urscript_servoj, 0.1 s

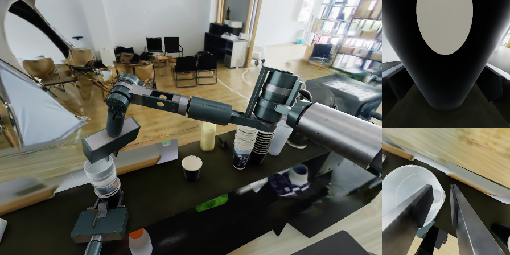R joints -1 102 14 -53 64 75 35, 616 87 218, 43 26 -86, 51 -86 -1, 23. L joints -82 -86 138 -91 98 34 -98, 594 125 32, 97 -25 -7, -25 -97 0, 70. Torso joints 275. Base. Head -20 35. Camera 99 -19 654, 77 -28 -58, -33 -94 1
servoj([-0.0239, 1.7849, 0.2403, -0.9284, 1.1125, 1.3087, 0.6058]) # right
rq_move(181) # right
servoj([-1.4354, -1.4948, 2.4064, -1.5802, 1.7034, 0.5924, -1.7119]) # left
rq_move(33) # left
set_torso([0.275])
set_base([0.000, 0.000, 0.0000])
set_head([-0.3524, 0.6186])

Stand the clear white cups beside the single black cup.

servoj([-0.0304, 1.7835, 0.2372, -0.9299, 1.1097, 1.3056, 0.6071]) # right
rq_move(43) # left
set_head([-0.3514, 0.6171])
